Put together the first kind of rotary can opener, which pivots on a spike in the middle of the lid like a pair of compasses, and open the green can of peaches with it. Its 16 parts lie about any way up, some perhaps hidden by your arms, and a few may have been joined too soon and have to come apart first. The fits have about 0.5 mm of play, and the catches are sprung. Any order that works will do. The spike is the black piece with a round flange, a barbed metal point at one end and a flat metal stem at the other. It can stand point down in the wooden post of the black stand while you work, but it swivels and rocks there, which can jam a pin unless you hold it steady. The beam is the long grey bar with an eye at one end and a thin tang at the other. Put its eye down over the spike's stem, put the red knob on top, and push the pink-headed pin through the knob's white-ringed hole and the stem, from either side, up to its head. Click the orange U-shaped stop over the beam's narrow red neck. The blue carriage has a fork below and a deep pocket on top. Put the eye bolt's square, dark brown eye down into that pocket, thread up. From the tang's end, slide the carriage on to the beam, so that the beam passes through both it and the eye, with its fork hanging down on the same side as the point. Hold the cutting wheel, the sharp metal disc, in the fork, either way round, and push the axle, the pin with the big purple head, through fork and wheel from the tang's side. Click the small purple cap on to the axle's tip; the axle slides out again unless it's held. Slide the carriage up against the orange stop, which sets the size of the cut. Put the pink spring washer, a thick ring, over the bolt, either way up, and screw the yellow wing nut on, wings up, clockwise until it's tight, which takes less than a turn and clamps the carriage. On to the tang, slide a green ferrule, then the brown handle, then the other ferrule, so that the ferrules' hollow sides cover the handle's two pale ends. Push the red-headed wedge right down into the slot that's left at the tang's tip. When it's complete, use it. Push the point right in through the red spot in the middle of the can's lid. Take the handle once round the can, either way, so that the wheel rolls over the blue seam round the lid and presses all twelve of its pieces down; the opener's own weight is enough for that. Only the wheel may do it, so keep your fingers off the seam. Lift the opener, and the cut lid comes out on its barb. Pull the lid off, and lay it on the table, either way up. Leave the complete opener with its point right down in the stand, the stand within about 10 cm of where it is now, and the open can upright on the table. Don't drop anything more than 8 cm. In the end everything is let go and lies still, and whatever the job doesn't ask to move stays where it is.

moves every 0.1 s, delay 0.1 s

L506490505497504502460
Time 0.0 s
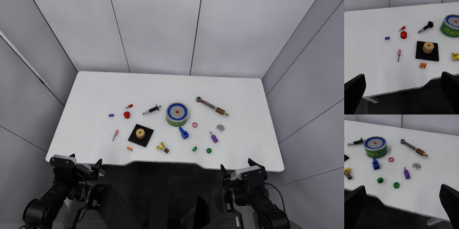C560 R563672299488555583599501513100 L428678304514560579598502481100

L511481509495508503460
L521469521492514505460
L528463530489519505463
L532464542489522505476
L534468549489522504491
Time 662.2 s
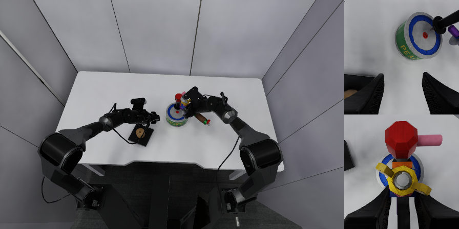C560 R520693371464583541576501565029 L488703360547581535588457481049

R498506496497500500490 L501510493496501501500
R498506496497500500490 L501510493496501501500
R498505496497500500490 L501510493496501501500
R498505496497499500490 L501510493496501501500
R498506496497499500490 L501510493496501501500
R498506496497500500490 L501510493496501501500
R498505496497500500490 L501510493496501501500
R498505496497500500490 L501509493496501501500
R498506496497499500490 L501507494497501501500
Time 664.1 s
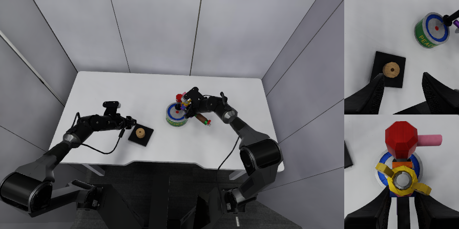C560 R521693371465585541577500564029 L460690347540582541591465480049

R497505496 L466510473503500508500
R496505496 L481509484502500505500
R496505496 L490504492501501503500
R497505496 L495501497
R497505496 L497499498
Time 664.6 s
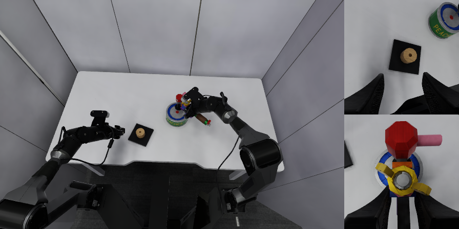C560 R521693371465585541576500564029 L450692339534583544594472480049

R497505496 L497499498
R496505496 L498499499
R496505496 L498499499
R497505496 L498499499
R497504497 L498499499
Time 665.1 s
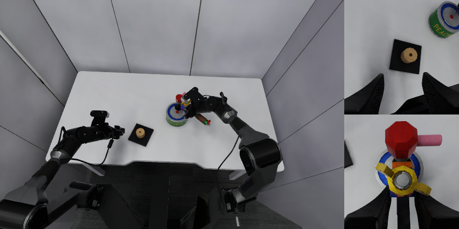C560 R521694371466585540576501565029 L450692339534583544594472479049

R497504497 L498499499
R497504497 L498499499
R497503497 L498499499
R497503497 L497499499
R498502497 L498499499
R498502497 L498500499
R498502497
R498502497
R498502497
R498502497
R498502497
R499502497
R499501498
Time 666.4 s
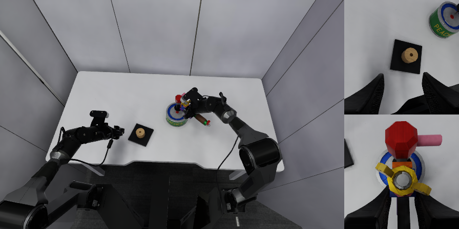C560 R521695370465585539576501565029 L449692339534583544594473479049

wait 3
R500501498
R499502498
R499501499
R500501499
hold
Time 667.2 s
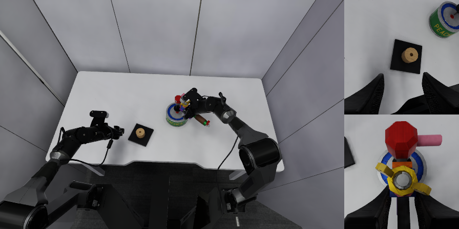C560 R520695370465585539576502565029 L449692339534583544594473479049

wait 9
R500502500
R500503500
R500505500
R500505501
R500505502
R500505503
R500504504
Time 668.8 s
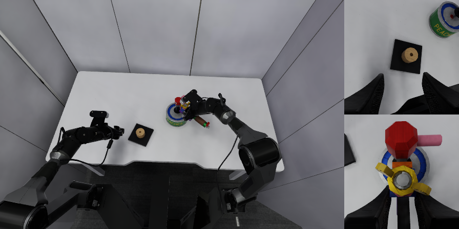C560 R520697369465586537576503565029 L449692339534583544594473479049

R501506503
R501507502
R501508502
R501508501
R501508501
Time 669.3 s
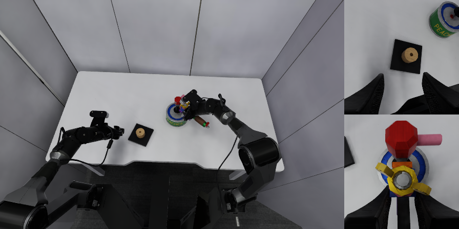C560 R520697369464585539576502565029 L449692339534583544594473479049

R501507500
R501507500
R501507500
R502507500
R502507500
R501507500
R501507500
R501507500
R502507500
R502507500
R501507500
R501507500
R501507499
R502507500
R502507500
R502507499
R501507499
R501507499
R501507499
R501507499
R502507499
R502506499
R501506499
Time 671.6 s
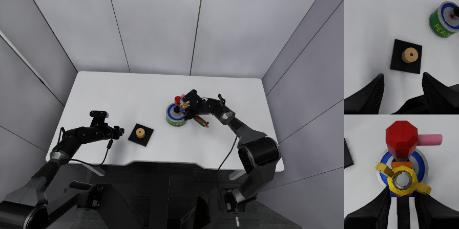C560 R520698370464584540576502565029 L449692339534583544594473479049

R501508498
R501509498
R501510497
R500512496
R501515496
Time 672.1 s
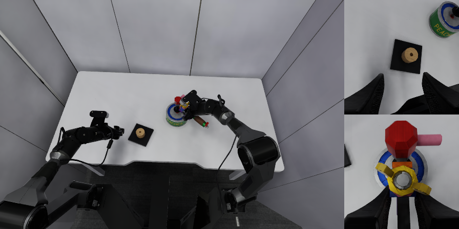C560 R520699371464584541576501565029 L449692339534583544594473479049

R501516496
R501512497
R500509498
R501508497
R501510496
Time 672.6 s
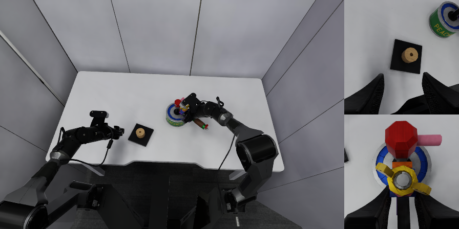C560 R520704370465585539576501565029 L449692339534583544594473479049

R502510496
R502512495
R502514494
R502514494
R502513494497499499490
